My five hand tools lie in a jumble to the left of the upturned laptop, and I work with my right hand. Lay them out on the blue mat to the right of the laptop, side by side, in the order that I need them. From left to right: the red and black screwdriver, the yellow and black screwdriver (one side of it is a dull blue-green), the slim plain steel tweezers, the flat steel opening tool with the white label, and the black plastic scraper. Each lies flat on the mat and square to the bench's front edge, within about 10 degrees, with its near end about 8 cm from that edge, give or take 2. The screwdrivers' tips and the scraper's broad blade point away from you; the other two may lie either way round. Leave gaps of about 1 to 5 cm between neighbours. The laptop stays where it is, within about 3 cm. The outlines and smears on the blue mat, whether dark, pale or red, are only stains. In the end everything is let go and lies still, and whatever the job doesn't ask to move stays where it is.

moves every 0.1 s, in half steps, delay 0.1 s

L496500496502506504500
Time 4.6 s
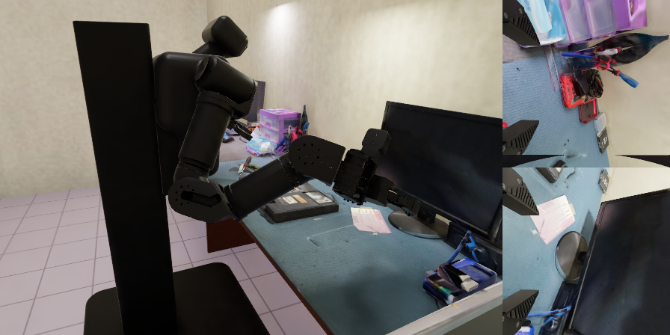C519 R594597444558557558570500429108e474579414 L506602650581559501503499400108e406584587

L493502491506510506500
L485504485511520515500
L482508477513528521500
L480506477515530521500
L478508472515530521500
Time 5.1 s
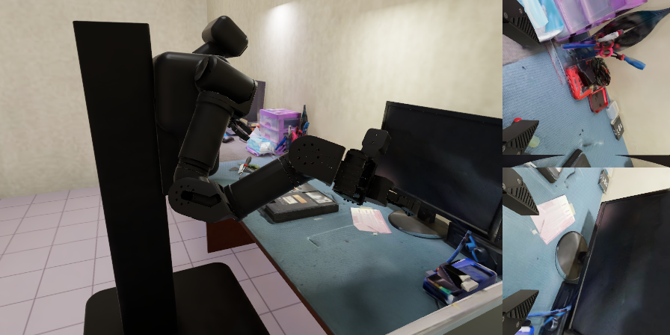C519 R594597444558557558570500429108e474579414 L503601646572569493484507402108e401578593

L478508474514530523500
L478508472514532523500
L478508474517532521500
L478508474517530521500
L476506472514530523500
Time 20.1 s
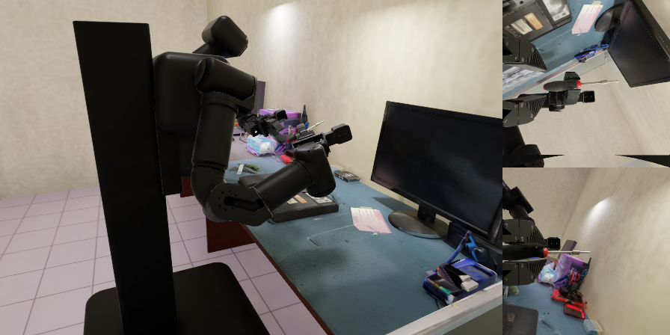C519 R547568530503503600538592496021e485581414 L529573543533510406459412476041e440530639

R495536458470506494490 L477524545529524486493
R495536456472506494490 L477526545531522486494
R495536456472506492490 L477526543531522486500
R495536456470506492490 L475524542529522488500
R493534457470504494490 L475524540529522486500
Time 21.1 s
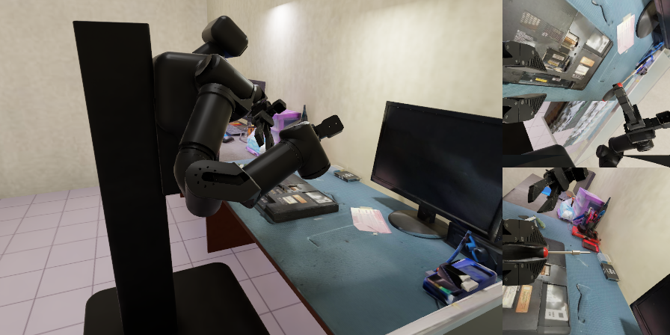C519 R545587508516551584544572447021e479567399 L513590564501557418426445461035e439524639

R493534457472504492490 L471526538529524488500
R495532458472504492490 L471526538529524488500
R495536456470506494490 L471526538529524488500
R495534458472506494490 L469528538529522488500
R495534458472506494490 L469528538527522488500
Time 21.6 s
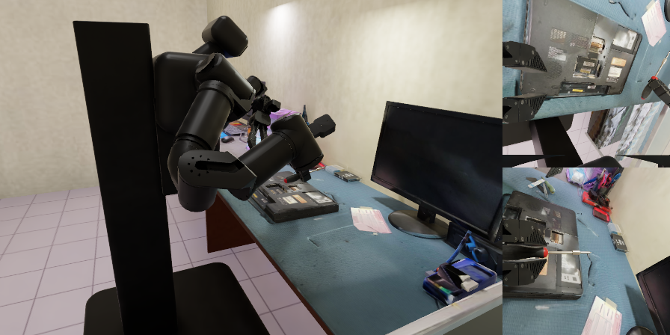C519 R543597497524570568545554429021e477562395 L506599575492577437413464467035e435523639

R495534458470506494490 L470528536527524488500
R495534460472504494490 L470526536529524488500
R491534461472504494490 L470526534529524488500
R493536459472506494490 L470528536527524488500
R490536463472504494490 L468530534527524488500
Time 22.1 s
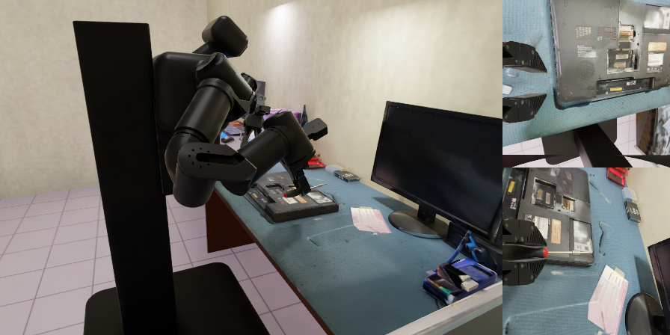C519 R543606485532583546543530415021e477558393 L498607586490592462404482480035e429525638

R491536461472504494490 L468530534527524488500
R490534465474504496490 L468530530525524490500
R492532469476504496490e506512506 L470528526523520492500
R493522480484502497490e501516510 L475520514514514495500
R497518490490502497490 L479518511512510497500
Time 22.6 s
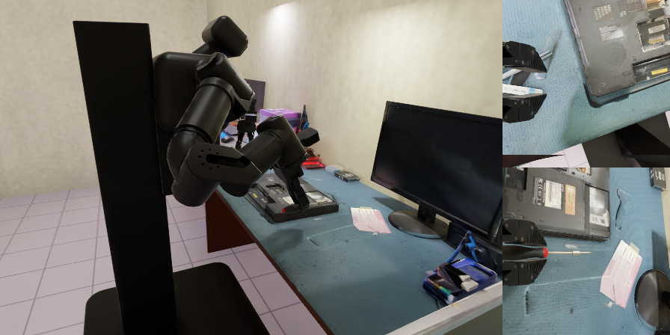C519 R541614476537590525540509409021e477559393 L492614595495599485400495496035e422527637

R499518488490502497490 L483518513512510497500
R499518490492502499490 L481516509510508497500
R501516490492502499490 L485512507508508497500
R501512492494502498490 L488510505506506498500
R500508496 L490508503504504500500
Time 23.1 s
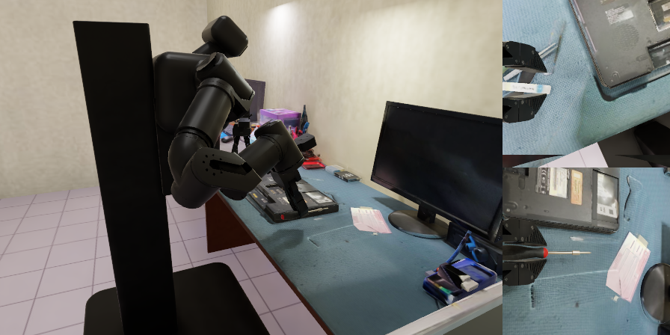C519 R541618474539590518539501408021e477560394 L490617598499600496400499503035e418528635

R498506498 L492504501
R498506498498500500490 L492504501502502500500
R500508498 L494508506504504498500
R502510498 L492508503504504498500
R502510498 L492506501504504498500
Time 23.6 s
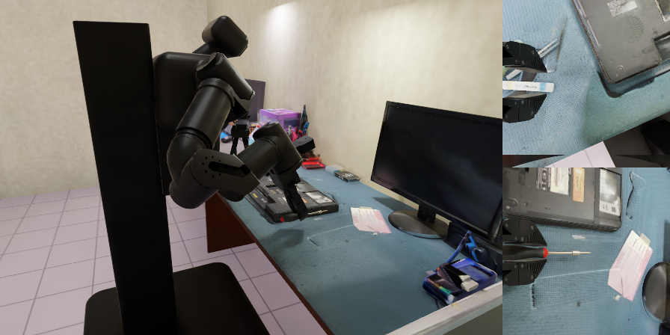C519 R541619473539590517539501408021e476561394 L489619600500600499400500506035e417529635

R500506498 L494504500
L494502498
hold
hold
hold
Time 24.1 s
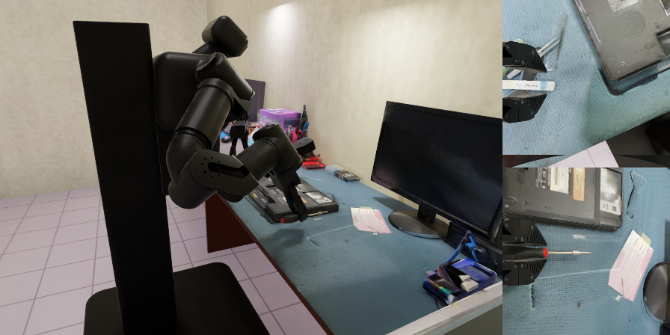C519 R541620473539590517539501408021e476561395 L488619600500600500400500507035e416529635

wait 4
R500516500 L498520502
R500532500498500502490 L496540502500504500500
R496534502 L494544504
R500524504 L494538504500504502500
R500514502 L496526502
R500506502 L498516500
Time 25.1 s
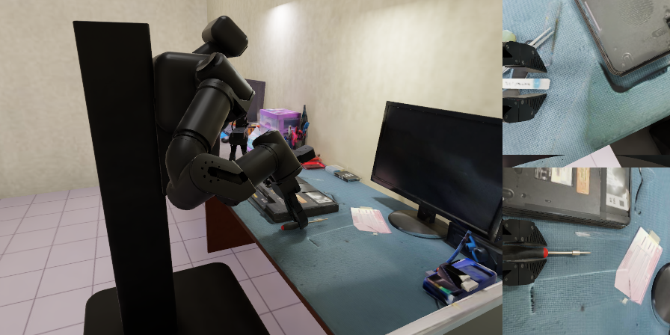C519 R541627473539591516539500408021e475563396 L487627600500600500400500510035e418529635

L500510500
L502508502
R500500500500500498514 L502504502500498500466
R500500500500500498513 L502502502500498500466
R496498502502500500511 L502500502500500500475
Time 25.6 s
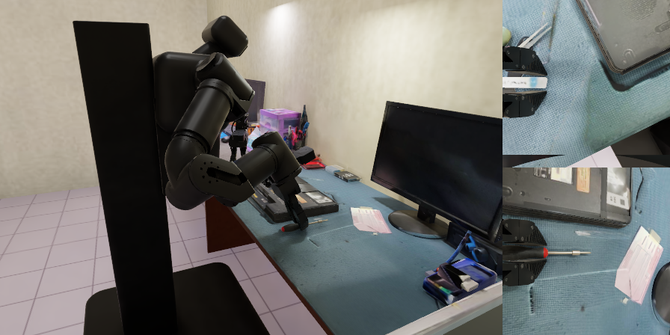C519 R541627473539591516539499408029e474563396 L486629600500600500400500510018e419529636

R500498502500500500505 L502500502500500500483
L502500502500500500483
L502500502500500498483
hold
R500488500 L502488502
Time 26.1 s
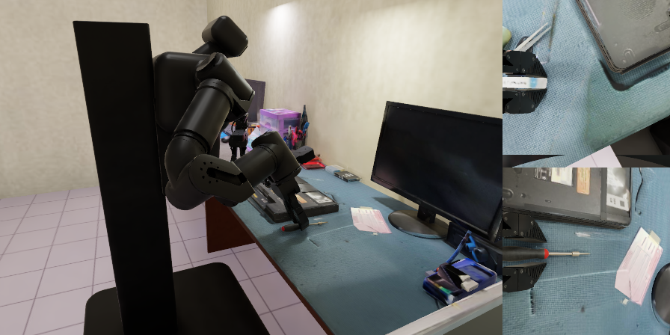C519 R541627473539591516539500408033e475562396 L486629600500600500401500510018e418529635

R500474500 L504476500
R504452506506500502500 L517454489495504492490
R507438511510500503500 L527440480489508485490
R515438519518502505500 L538438469483510479490
R514444533525504510500 L547440459478514472490
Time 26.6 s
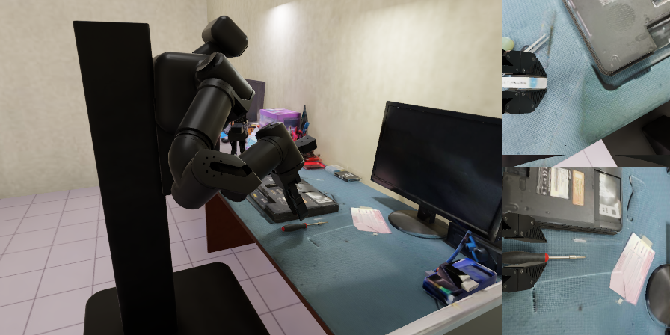C519 R540616476534591524538510408033e478561394 L489619595506599491401508515018e412529633

R518448535527504512500 L547444455476516470490
R516452537529504514500 L547446457478516470490
R518454537529504514507 L547446457478516470490
R517454539529504514507 L547446455476516472490
R517454541531506514506e513514509 L547448455476514472490
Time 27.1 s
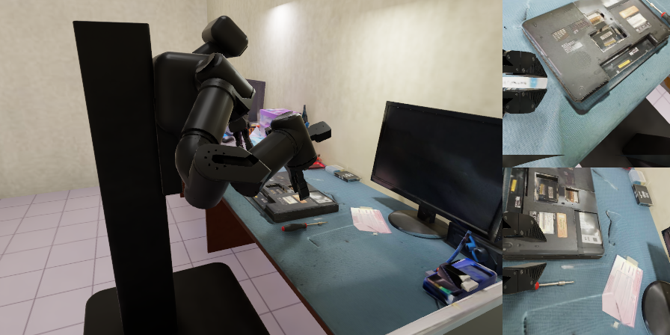C519 R542604487522585547532539414038e483560393 L499606581527590466410536525018e407530631

R515456541531506514500e511516511 L547448455478514472490
R515456541531504514500 L545448455478516472490
R515454543531504516500 L543450453476516472490
R515454543531504516500 L541452453476516472490
R511456543531504516500 L541452453476516474490
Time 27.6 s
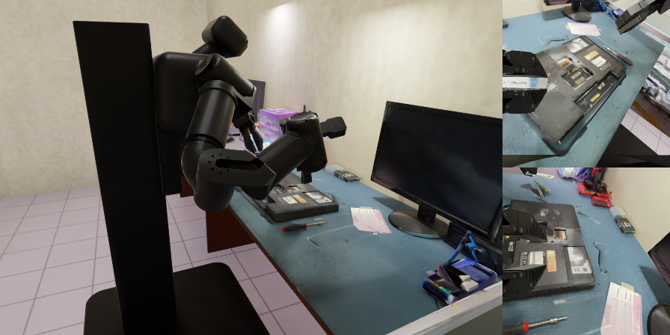C519 R545592499512571570522567429040e486563395 L510593568541571443426563525018e412530633

R509458543531504516500 L541450453476516474490
R509458545531504516500 L541450453476516474490
R509458545531504516500 L539452453478516474490
R509456545531504516500 L541454453478518472490
R509456545531502516500 L539452453478518472490
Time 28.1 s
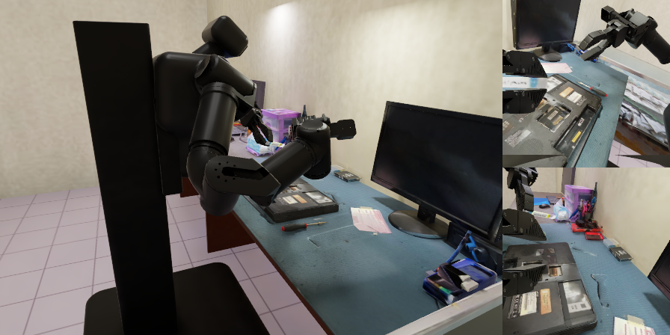C519 R547581510506550587508586450040e488567398 L521580554544544422448584518018e426526637

R509456547531502516500 L537456452478516476490
R509456547531504518500 L537456450476516476490
R509454547533504518500 L537456450476518474490
R509454545533502516500e508520523 L537456452478518474490
R507456545531502516500e508520523 L539454453478516474490
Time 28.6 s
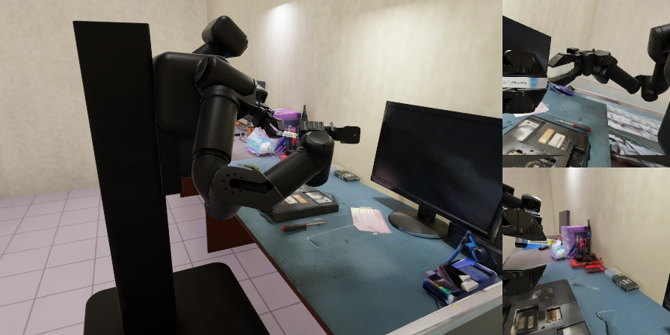C519 R549569522503523597493597477040e490573404 L530567541538515409471596504018e447523638

R505464538525502516500 L535458458479514479490
R504468534523502514500 L529466464483512483490
R503480520516500507500 L517480479491506489490
R501492510506500502500 L507492490496502496490
R500496502 L502496498
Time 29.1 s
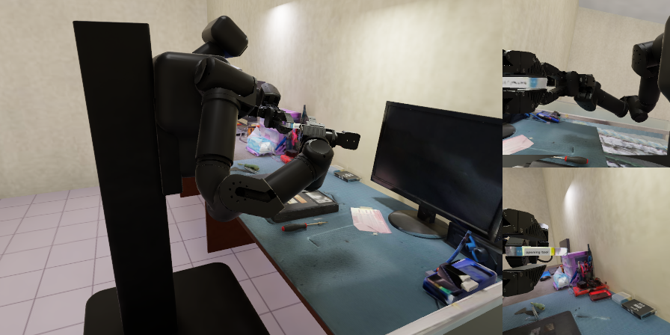C519 R550563528504508600484599493040e491576408 L536561533531500405483598494018e462524636

L502496500e508492499
L502498500e506492498
L504498500
L502496500
L502496500
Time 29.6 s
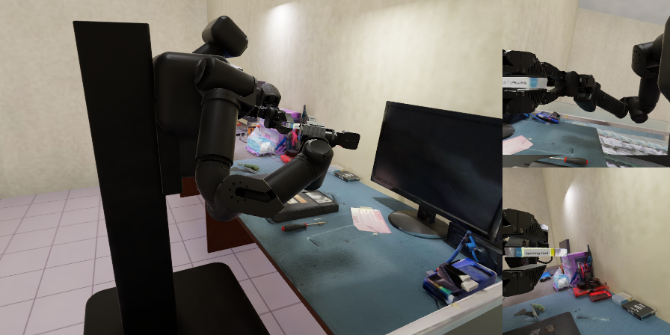C519 R550562529504508600484599493040e491577409 L536560533531499405483598494018e462523636

hold
hold
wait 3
R495500518
R488500535
R479498549
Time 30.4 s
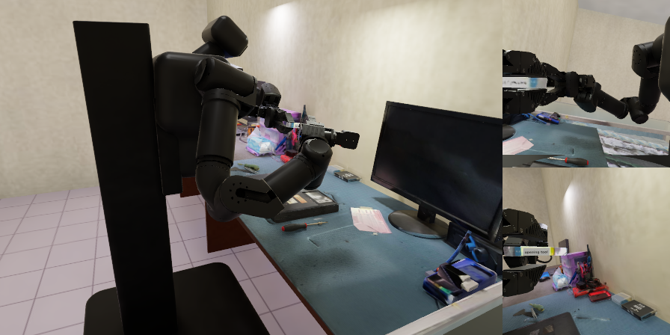C519 R549562532504508600484598493040e491578410 L536560533531499405484598494018e462523636

R477498551
R482498535
R489498517
R498500506500500500460
R500500504500500500460
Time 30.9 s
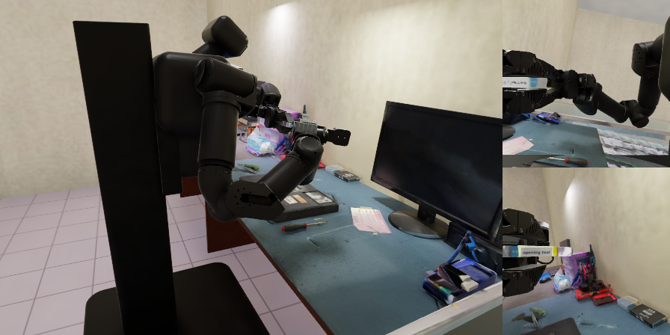C519 R546562539504507600484598493030e491581414 L536560533531499405484598494018e462523636

R500500502500500500470
R498502502500500500483
R498502502500500500483
R498502502500500500483
L500500500500500500519
L500500502498500500519
R503504488 L493502516500500500517
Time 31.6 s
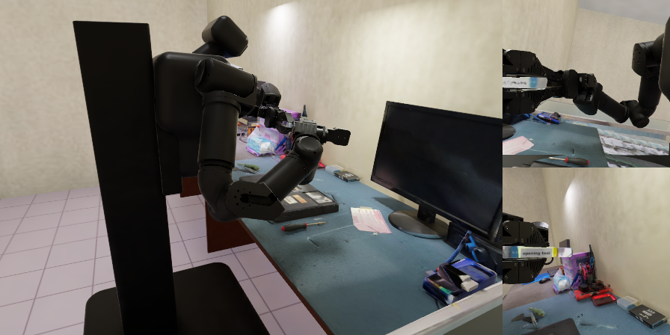C519 R546562539504507600484599493018e491580413 L536560533532498405484598493029e461523636

R508504474498500500490 L488508531502498502508
R513516455488500495490 L489518547503488512500
R512526441481498491490 L486528553506482522500
R510534435477498486490 L483532551508478527500
R508538434475498486490 L483534547508474529500
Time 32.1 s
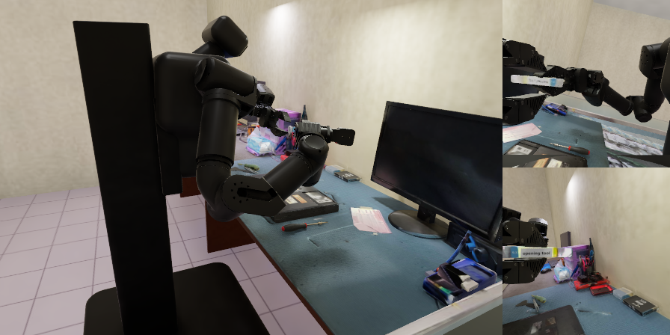C519 R547566528503518598490598483018e491575407 L533565544541508409471596495036e449524638

R508538434473500488490 L483534545506474528500
R508536434473500486490 L481534545506476528500
R504532436475498486490e495458460 L483534545508474529500
R504532434475498486490e494458464 L483532545508474529500
R504534434475498486490 L483530543506474528500
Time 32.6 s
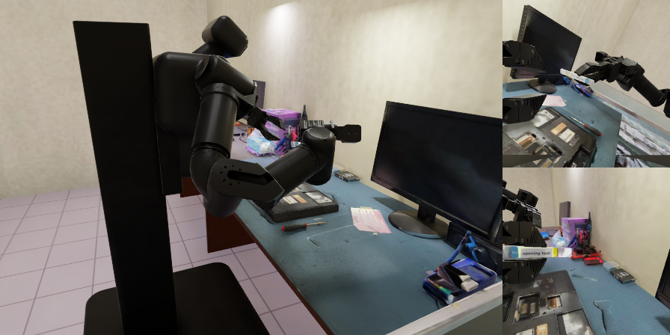C519 R548575512504539592502592461018e489566398 L529575556556528422447585493036e427527637

R506534434475498486490 L485532543506474528500
R508534434475498488490 L483532543508476529500
R509534432473498488490 L483530545508476527500
R509534432473498486490 L485526545508474527500
R508534434475500486490 L485530545508474529500
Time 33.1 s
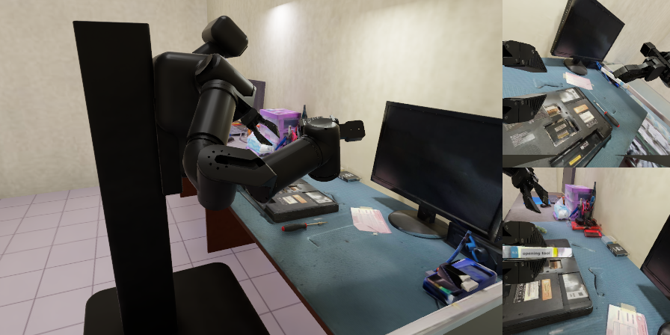C519 R549584496508558581514580441018e486559393 L524584568562550440429568484036e410531632

R508534434475500486490 L483530543508474527500
R506532434475498486490 L483534545508474529500
R506530434475498486490 L481534543506476528500
R506530434475500488490 L481534545508476529500
R504530436477500488490e481482491 L481534545508474531500
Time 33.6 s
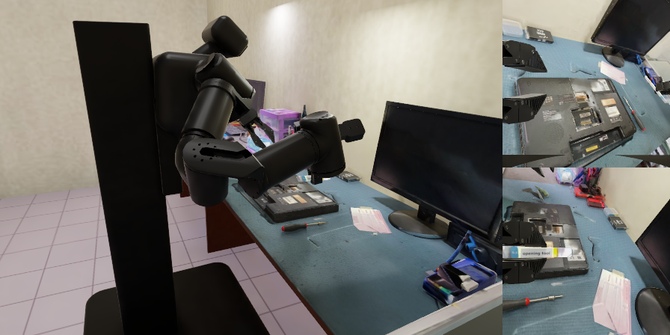C519 R550592481514572568523564427018e482557391 L521592579559568456419552472036e403532628

R504532436477498486490 L481534543508474529500
R504532434475498486490 L481534543508476529500
R504530436475498486490 L481534543508476531500
R504530436475498486490 L485532545510476529500
R504530438477498488490 L485530547510476527500
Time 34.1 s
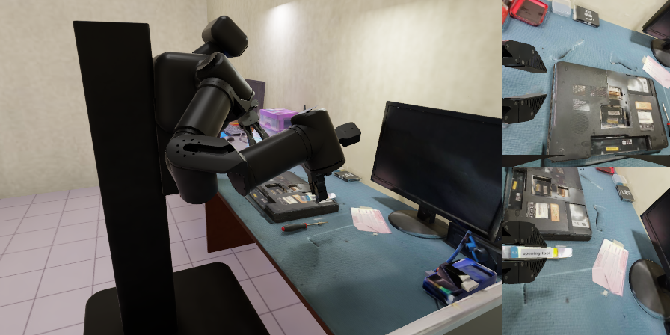C519 R551602463523585548531541414018e476555391 L515602592543587476416529453036e409530631

R504530438477498488490e474490498 L485530547510476527500
R506530438475498486490e470486498 L487532547510476529500
R502532436473498486490 L489532549510474529500
R500530440477498488490 L489530549510476527500
R502514466488498493490e476490500 L496516534507486515500
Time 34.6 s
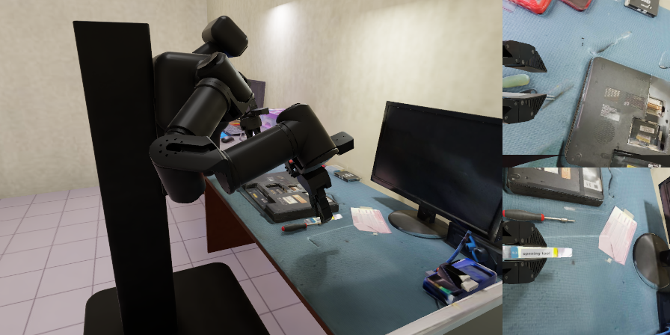C519 R552611446532590529537516408018e469556392 L510611603522597490423511437036e423525637

R506512472490500493490e476478492 L498516528505488512500
R501520462484498493490 L492520528505484516500
R498520468486498493490 L494520530507486517500
R501510480490500493490e478476495 L493516522503490512500
R503510488494500496490e483458483 L493516520503490510500
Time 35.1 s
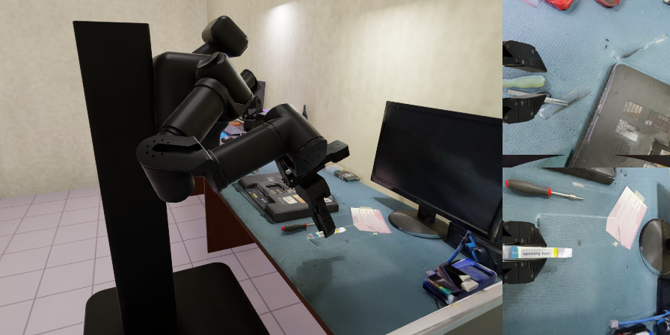C519 R554614440538590521537505407018e464555394 L509615609511599496429505430036e434522639

R493518487494498500490 L493516518503490510500
R495516490 L495514516503492508500
R496512494498500500490e495470488 L495512514501494508500
R498510494496500500490e497464484 L493510510501494508500e518488501
R492512493 L493510510502494506500e518488499
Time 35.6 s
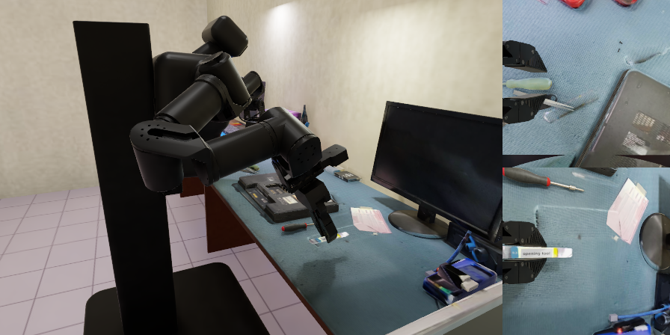C519 R553617437539591517538502408018e461549391 L507618611503600498434501425036e439521639

R498510494496498500490 L497508514504496504500
R500508496 L499508510502496504500
R498508502e496486496 L497506508502496504500
R498506500e496486496 L495506508
R496504498 L496504504
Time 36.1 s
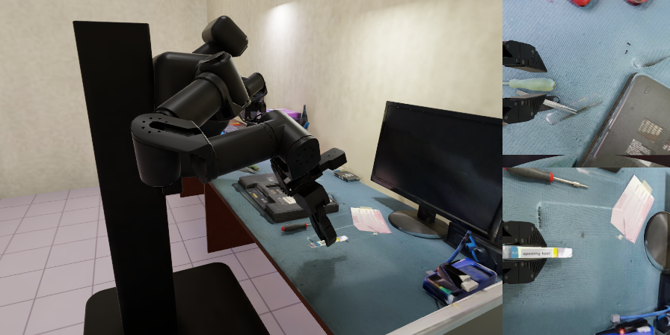C519 R553619436539591516539500408018e461546390 L507619613501600500436500423036e442519639

L498504502
L498504502
L498504502
L498504502
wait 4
R500518500 L498518498500502500500
R500534500 L496538496500504500500
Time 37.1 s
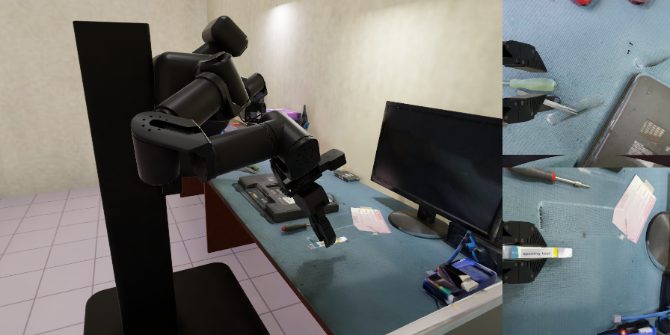C519 R554620436539591516539499408018e461546390 L507620614501600500436501423036e442520639

R496540502 L492544495
R496536502 L492540497
R496524502 L496526498
R496514502 L496514498
R498506500500500500514 L498506498500502500464
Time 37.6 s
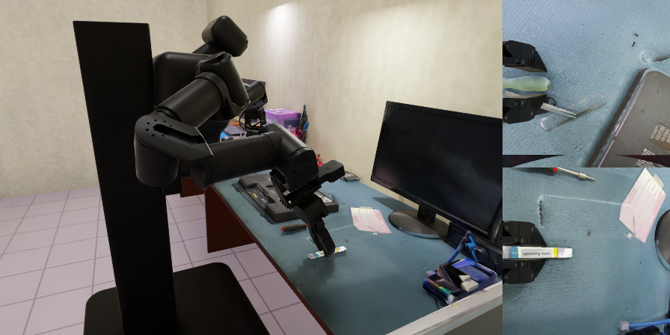C519 R553627436539591516539500408018e460547390 L506628613500600500435500424036e444521639

R500502500500500500513 L498504498500502500464
R500502500500500502511 L496502498498500502473
R498502500500500502505 L496502498498500502476
L496502498500500500476
L496502498500500500476
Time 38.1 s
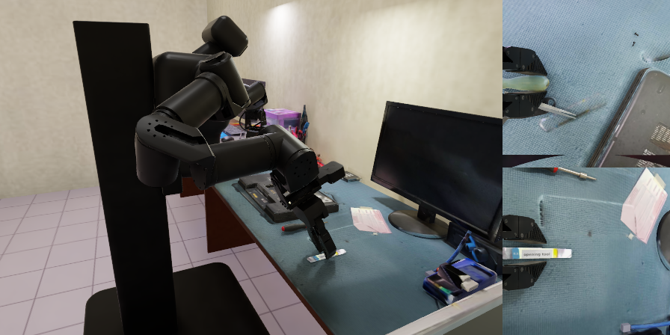C519 R553627436538591516539500408030e461547390 L506628613501600500434501425025e444522639

L496500498
hold
R500486500 L498488498
R500472500 L498476498
R506452506504502498500 L510454495499506492490
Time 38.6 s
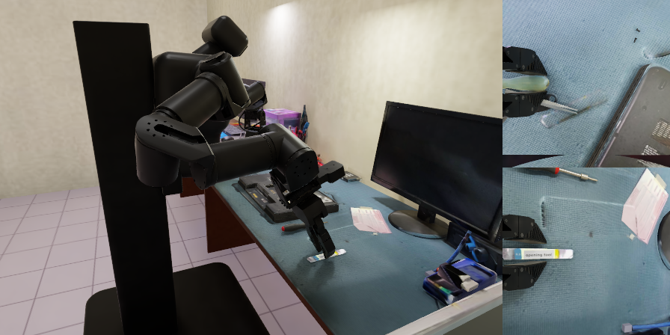C519 R552625436537591516539501408030e462547390 L505627613499600499435499424025e441522639

R505440514506502500500 L517438487499512484490
R508442531514502505500 L522438473498518474490
R509448545520500507500 L525442464494524468490
R507458549521502509500 L523448453492524467490
R504462552523502512500e539476481 L523450451494524468490
